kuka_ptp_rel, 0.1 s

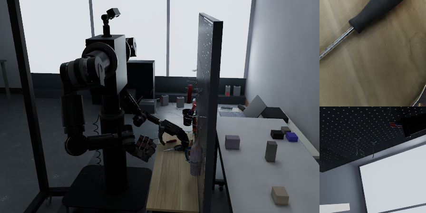R joints 102 -65 -124 -90 -102 -64 -53, 297 -157 240, 82 49 -29, -51 86 3, 74, tips -29 90 162, -12 168 192, -16 191 168, -13 210 139. L joints 83 117 45 39 -99 -41 -16, 385 195 38, 8 -83 -56, -76 -42 50, 117, tips -34 -91 164, 54 -218 212, 52 -245 186, 46 -262 154. Camera 528 -1774 1075, -10 93 -34, 99 11 0

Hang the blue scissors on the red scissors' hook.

R: GRIP(73.4)
L: PTP_REL {A1 0.68, A2 -0.30, A3 2.61, A4 1.36, A5 -0.98, A6 1.20, A7 -1.37}
